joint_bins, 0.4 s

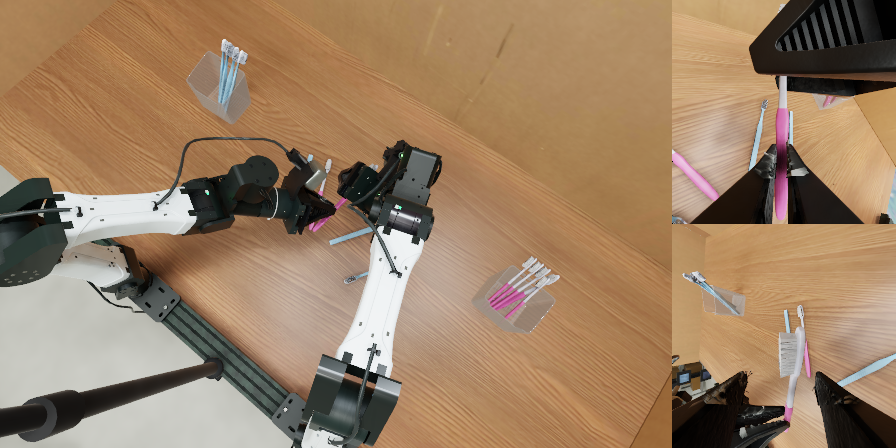R joints 20 113 98 -48 -34 20, 414 -9 195, 18 65 -74, 20 -76 -62, 54. L joints -27 87 43 15 19 -27, 352 4 166, 58 -67 -47, -41 -74 53, 11. Camera 170 -147 946, 21 15 -97, 62 -79 1

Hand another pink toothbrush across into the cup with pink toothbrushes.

128 128 128 127 128 127 142 128 128 128 128 128 128 0
